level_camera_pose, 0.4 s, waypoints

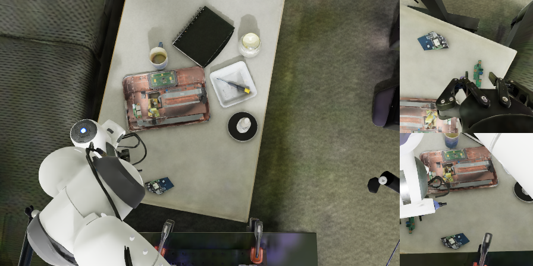R -283 1443 112, 4 98 -17, -99 1 -15, 64. Camera 1470, 0 99 15, 100 0 0
R429861278504598483401501485064

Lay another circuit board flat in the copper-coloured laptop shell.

R428864279503598483401501485064
